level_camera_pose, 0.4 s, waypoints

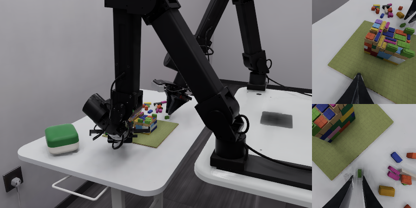R 50 378 975, -39 91 -16, -38 0 92, 18. L -104 393 797, 0 57 82, 100 -1 1, 0. Camera 409, 0 34 94, 100 0 0
R512595494461591484462500592018 L474598449500557582600499501000

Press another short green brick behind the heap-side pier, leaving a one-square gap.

R511598494461591485463499593017 L474598449500556583600499501000
